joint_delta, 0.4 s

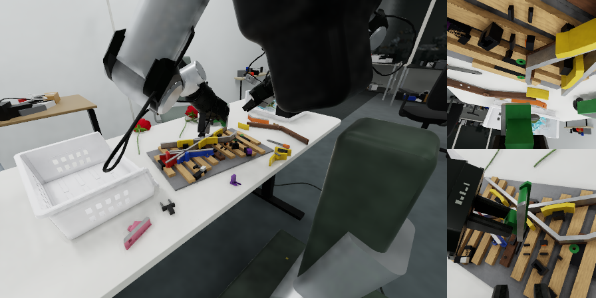R joints 0 -61 50 -138 21 39 -9, 205 -118 194, 59 45 -67, 27 -89 -36, 22. L joints -40 32 -47 -96 61 49 -61, 284 -52 155, 4 -70 -71, 96 21 -16, 20. Camera -295 509 447, 62 -62 -48, -70 -71 0

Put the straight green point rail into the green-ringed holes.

R510545502522539515479501 L514484538542591509455489
